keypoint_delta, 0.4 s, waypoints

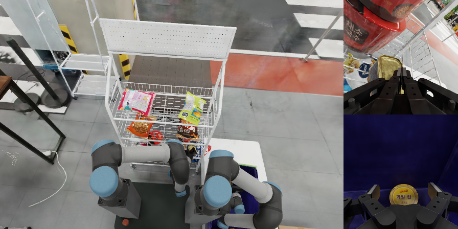R 574 1631 424, 13 54 83, 99 0 -16, 85. L 230 1484 662, 43 44 79, 77 -63 -7, 1. Camera 1943, 2 82 57, 100 -3 0

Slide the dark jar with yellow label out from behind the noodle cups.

R500500500496500500505500499 L502502498495503503502497502
